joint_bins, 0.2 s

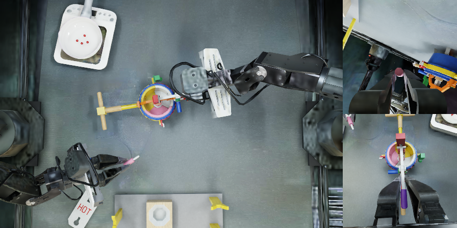R joints -24 -2 26 -143 -36 122, 97 -37 142, -11 63 -77, 98 18 0, 5. L joints -41 -3 60 -75 -54 10, -78 122 104, 25 -89 -39, 83 40 -38, 10. Camera 0 7 849, 7 0 -100, 0 -100 0

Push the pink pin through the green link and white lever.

128 128 128 128 128 128 0 137 145 105 118 106 95 0
